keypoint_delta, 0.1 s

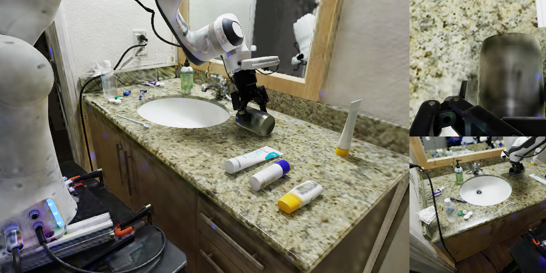R 178 331 826, 30 88 -38, -77 -1 -63, 88. Camera 373, 1 43 90, 100 -2 0

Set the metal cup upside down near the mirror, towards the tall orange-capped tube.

R508488469461523547462524547
